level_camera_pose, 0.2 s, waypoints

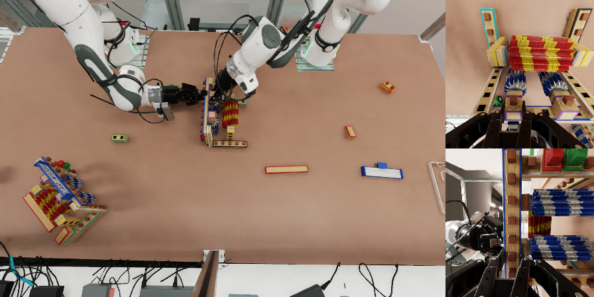R -73 760 493, 100 0 0, 0 100 0, 32. L -38 757 490, -49 87 1, -3 0 -100, 32. Camera 935, 0 95 32, 100 0 0
R482690373600500500500600500032 L490689373451587501497500400032

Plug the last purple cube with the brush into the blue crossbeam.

R482690373600500500500600500054 L490689373451587501497500400054
